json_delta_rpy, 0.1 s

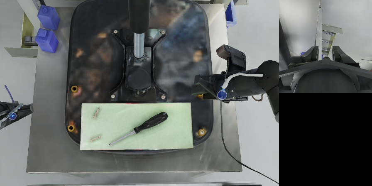R 277 -164 121, 13 52 -85, 13 84 53, 23. L 243 338 130, 48 9 -87, -18 98 0, 24. Camera 27 3 919, 30 0 -95, -2 -100 0

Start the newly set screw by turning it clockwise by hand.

{"right": {"position": {"x": 0.0, "y": -0.2, "z": -0.7}, "rotation": {"roll": -1.9, "pitch": -1.4, "yaw": 3.0}, "grip": 0.29}, "left": {"grip": 0.29}}
